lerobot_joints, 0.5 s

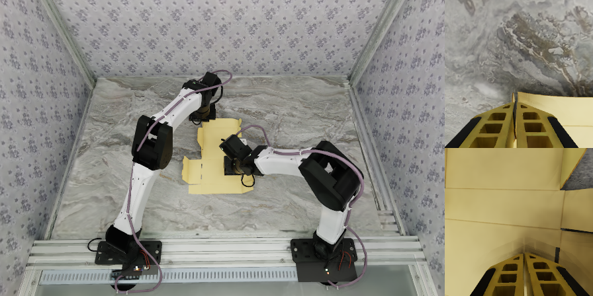R joints 47 105 57 -15 9 41, 296 -29 15, 42 22 -88, 10 -98 -19, 0. L joints -28 143 127 -59 -10 -24, 501 86 34, 31 5 -95, -1 -100 -5, 0. Camera -186 15 942, 52 -1 -86, -1 -100 0
{"right_j1.pos": 46.8, "right_j2.pos": 104.6, "right_j3.pos": 56.7, "right_j4.pos": -15.3, "right_j5.pos": 8.7, "right_j6.pos": 41.0, "right_grip.pos": 0, "left_j1.pos": -28.4, "left_j2.pos": 142.9, "left_j3.pos": 127.2, "left_j4.pos": -58.9, "left_j5.pos": -10.1, "left_j6.pos": -23.8, "left_grip.pos": 0}

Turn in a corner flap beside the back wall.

{"right_j1.pos": 48.7, "right_j2.pos": 99.0, "right_j3.pos": 54.0, "right_j4.pos": -14.5, "right_j5.pos": 12.6, "right_j6.pos": 43.5, "right_grip.pos": 16, "left_j1.pos": -29.2, "left_j2.pos": 143.3, "left_j3.pos": 128.4, "left_j4.pos": -61.9, "left_j5.pos": -10.9, "left_j6.pos": -25.5, "left_grip.pos": 30}
